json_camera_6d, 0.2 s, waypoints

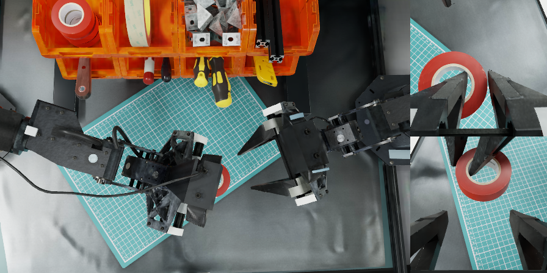R 77 50 596, -76 34 55, -32 -94 14, 53. L 6 91 609, 62 30 72, -26 95 -18, 17. Camera 800, 4 -18 -98
{"right": {"position": [0.077, 0.050, 0.596], "rotation": [-0.564, 0.065, -0.823, -0.318, -0.937, 0.144], "gripper": 0.053}, "left": {"position": [0.006, 0.091, 0.609], "rotation": [0.740, 0.073, -0.668, -0.256, 0.950, -0.180], "gripper": 0.017}}

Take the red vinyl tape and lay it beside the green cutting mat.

{"right": {"position": [0.074, 0.049, 0.587], "rotation": [-0.549, 0.056, -0.834, -0.316, -0.938, 0.145], "gripper": 0.054}, "left": {"position": [0.005, 0.093, 0.598], "rotation": [0.725, 0.071, -0.685, -0.263, 0.948, -0.180], "gripper": 0.001}}
